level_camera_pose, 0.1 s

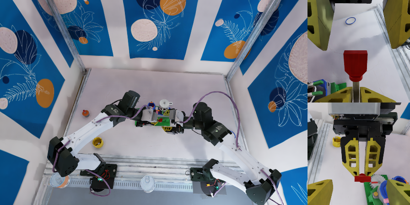R 74 692 343, -92 33 21, 14 -22 96, 55. L 28 730 364, 86 51 -3, -16 22 -96, 5. Camera 991, 2 84 55, 100 -3 0
R519673336408533521514478596055 L507682341586551497484522404005

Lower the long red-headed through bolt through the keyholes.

R517674337409533523516478596054 L507682341586551497484522404000
